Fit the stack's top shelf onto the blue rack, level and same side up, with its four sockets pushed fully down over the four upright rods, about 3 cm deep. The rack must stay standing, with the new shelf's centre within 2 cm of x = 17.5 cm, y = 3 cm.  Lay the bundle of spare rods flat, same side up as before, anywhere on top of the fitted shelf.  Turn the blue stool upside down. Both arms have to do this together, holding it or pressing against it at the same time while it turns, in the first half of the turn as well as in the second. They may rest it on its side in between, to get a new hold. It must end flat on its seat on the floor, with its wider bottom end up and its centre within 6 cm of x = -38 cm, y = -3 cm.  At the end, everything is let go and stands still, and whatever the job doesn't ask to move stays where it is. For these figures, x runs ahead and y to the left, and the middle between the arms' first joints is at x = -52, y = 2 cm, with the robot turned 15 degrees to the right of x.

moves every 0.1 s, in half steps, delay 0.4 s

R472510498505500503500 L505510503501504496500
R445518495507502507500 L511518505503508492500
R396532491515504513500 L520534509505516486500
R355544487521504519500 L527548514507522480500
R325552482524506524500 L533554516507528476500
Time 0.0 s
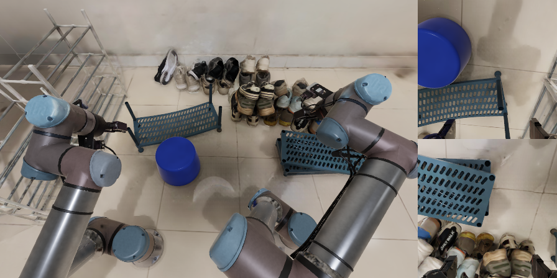C556 R593653377497589546400499495087 L402651362498588547400502493087

R305556478528506527500 L536558518508530471500
R296556474529506528500 L538558519508532471500
R293556472529506528500 L539558520509532470500
R292556466530506531500 L539558520509532470500
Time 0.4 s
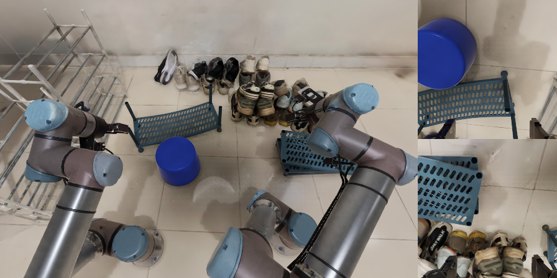C556 R583656377493586550400495496087 L404654363506588548400507498087

R292556462530508531500 L539558520509532470500
R293556460530508531500 L541558519509534470500
R293556458530508531500 L539558518509534470500
R296560457530508531500 L539562518509534470500
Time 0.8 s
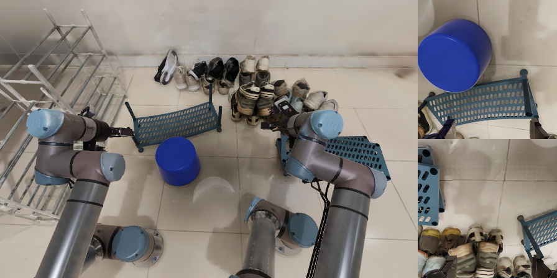C556 R559663374486579560401484497087 L409661365522584549403519512087

R298562454530506531500 L539564518509532470500
R302566452530506531500 L537568516509532470500
R304570448530506531500 L537572516509530470500
R307578448530506531500 L537578516509530470500
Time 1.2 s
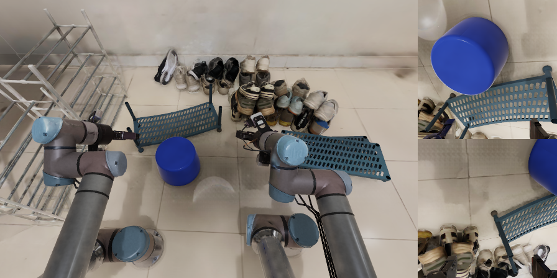C556 R534670371479569570404473498087 L414668367539579547408530526087

R308584446528508529500 L537584516509530470500
R311592446529508528500 L537594516509530470500
R314600445529508528500 L536600515508532471500
R341590452524506524500 L530592513507526476500
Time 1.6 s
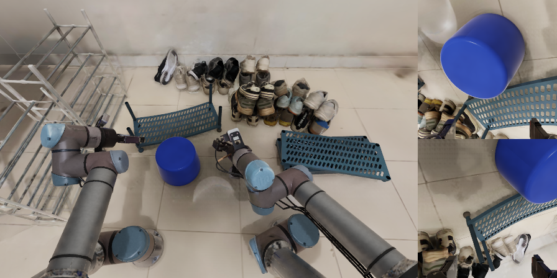C556 R510678366474557578407462496087 L419676370555571544417540539087

R369582457520504521500 L526580511507522480500
R411560470514504515500 L517556507505514486500
R446538479509502509500 L512536504504510491500
R471520489505502506500 L506520502502506494500
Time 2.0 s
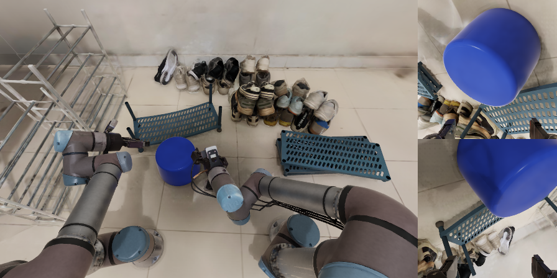C556 R487689361471544585412453494087 L423687372569562538428548550087

R485510494 L503510500
R492504497 L500504500
R496500499
hold
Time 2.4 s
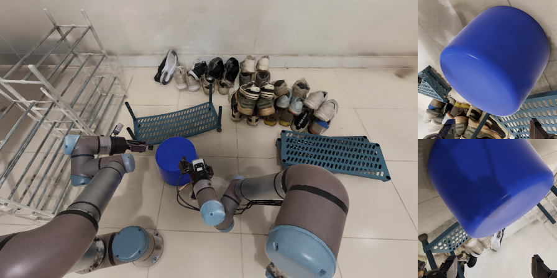C556 R474697357469536588415447492087 L426695373575556534436552556087

hold
hold
hold
R497512508 L507512505
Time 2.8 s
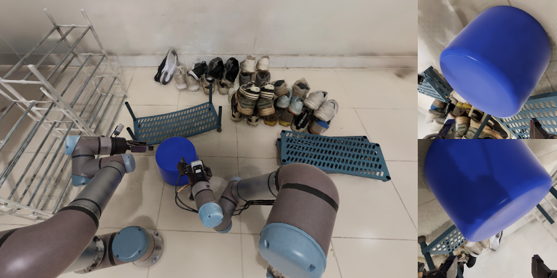C556 R473698356469535589416447492087 L426696373576555533437552557087

R495524514 L513526506
R490544525 L523548509
R486560534 L532570510
R481572541 L538582512
R481576545 L542590513
R476566542 L545580509
R475556536 L544568504
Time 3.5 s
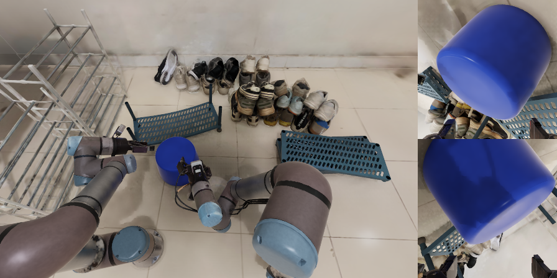C556 R472700358470534589416446492087 L427698374576555533437552557087

R474538526 L539548500
R476526520 L534532497
R481514513 L525518496
R484508509 L519510494
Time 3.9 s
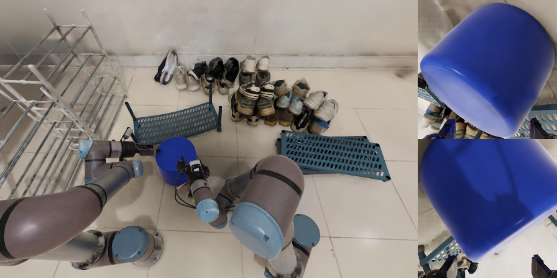C556 R470708363470534589416446492087 L432708375576555533437552557087

R489504505 L512506496
R493504503 L508504496
R496502499 L504504498
R497502500 L502502497
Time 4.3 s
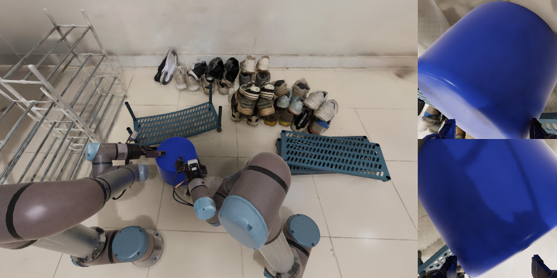C556 R467712366470534589416446492087 L436713375576555533437552557087

L502502497
L502502497
L502502497
L502502497
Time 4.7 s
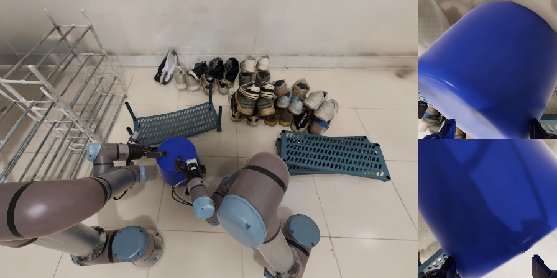C556 R467712366470534589416446492088 L437713375576555533437552557088

R497496500 L504496498
R496490499 L505490496
R505480503494496501500 L512480496494498501500
R514470505489494502500 L519470497490496503500
R530460509481488506500 L536460498481490506500
R542456513473484508500 L547454499473488508500
R556454515463480511500 L560452498464484509500
R565454519458478512500 L570452498459480510500
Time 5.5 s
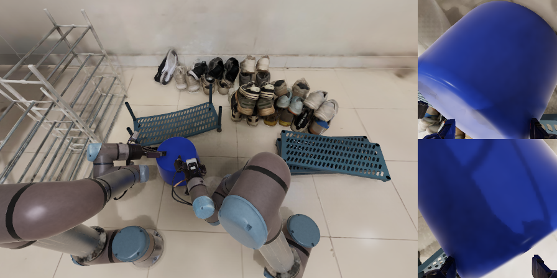C556 R467711366470535589416447492088 L437712375576556533436553557088

R562460516458478512500 L568458497459480510500
R558468514460480511500 L564462496460482509500
R543476508468484507500 L551472497469486505500
R531482505477486506500 L539478496476490503500
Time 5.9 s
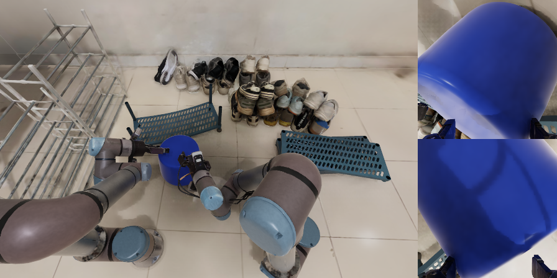C556 R472706369464543583417444494088 L442708375572562531432556548088

R519488501485490504500 L527486497484494501500
R508492499490494503500 L518490498492496501500
R502496497496496502500 L513492499
R498496496 L508494499
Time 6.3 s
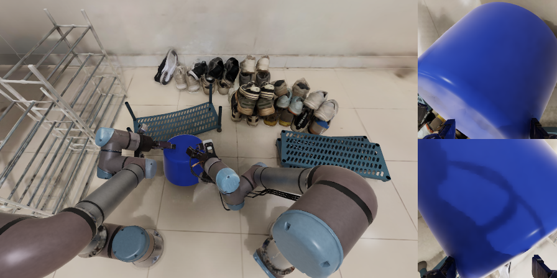C556 R479702371457554572420440497088 L449703375568569526427560532088

R496498495 L507496497
R496498495 L507496497
R495498497 L506496499
R495498497 L506496499
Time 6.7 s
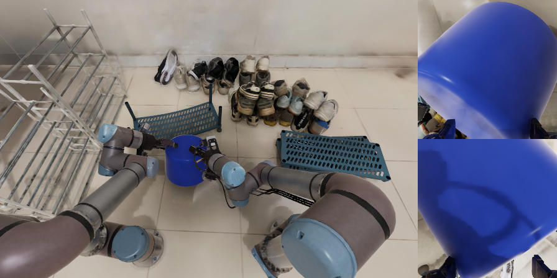C556 R481702372455557568421439498088 L451702375566571524425560528088

R497496498496496502500 L508496499498500499500
R501496498496496502500 L511494498496500499500
R509492501489492502500 L519490497490496500500
R517490504485490504500 L527488497486494500500
R529488508475486504500 L538484498477490501500
R536486511469484505500 L547482499470488501500
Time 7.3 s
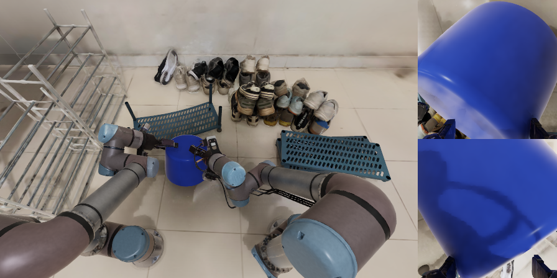C556 R482702372454558568421439498088 L451702375566571524425560527088

R547484513462480505500 L557482499463484501500
R552482517457478506500 L563482498457482502500
R555484516455476505500 L566486497454480502500
R556486517452476506500 L567488495453478501500
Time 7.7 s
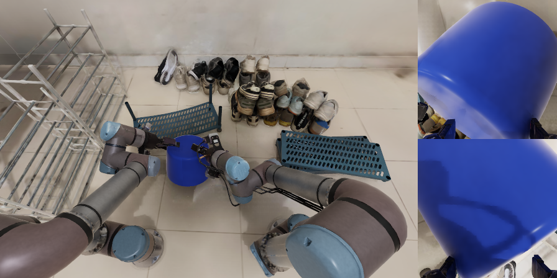C556 R484701372452561563421439500088 L453702375565573521424561521088

R556490515451476504500 L568494494451478500500
R556494515451476504500 L568496494451478500500
R551498514452478503500 L565500494452478498500
R548502512454478502500 L562504492453480497500
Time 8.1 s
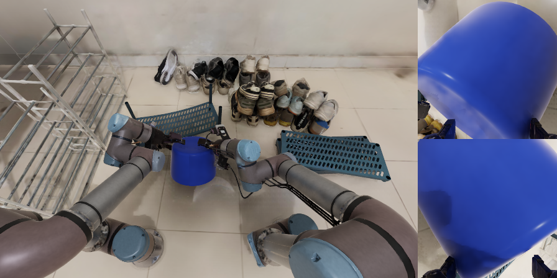C556 R491700375447571547421438504088 L460700375563577513422563505088

R540502509460482501500 L555506492459482496500
R534504507466484500500 L547506492465484495500
R524504504473486501500 L538504495473488496500
R515502503480490501500 L529502496481492496500
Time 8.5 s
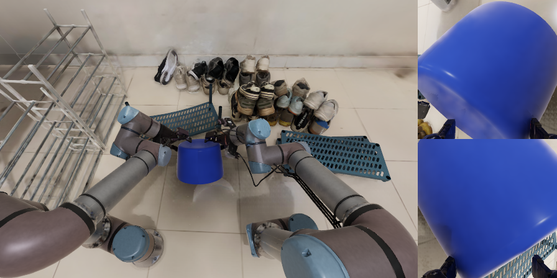C556 R498700377444578526421440510088 L467700374562579504423561485088

R507500500487494501500 L521500498488494499500
R501498498493496503500 L514498498494498498500
R498498499 L511498498
R497498498 L508496499
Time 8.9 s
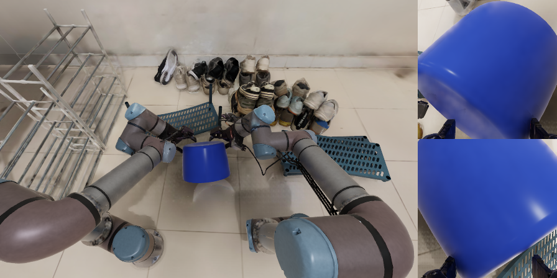C556 R503701378443581510420442513088 L472701373563578496425559470088

R494498498 L508496499
R494496498 L506496499
R494496498 L506496499
R494496498 L506496499
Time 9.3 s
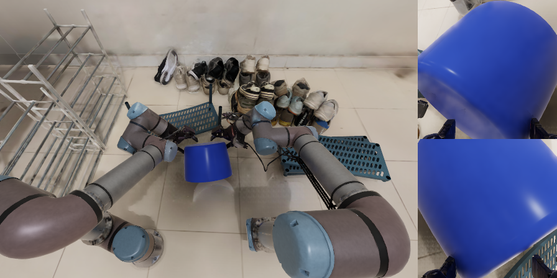C556 R504702379443582506419443514088 L474701373563578494426558466088

R497498498496498502500 L510498500497498498500
R500500500493496503500 L514500498494498498500
R509506501486492500500 L524504497485494497500
R518510503477488498500 L533508494477490494500
R529520503465484495500 L547518489467484491500
R541530504454478492500 L559524485456480489500
R552542502445474488500 L571536479447474485500
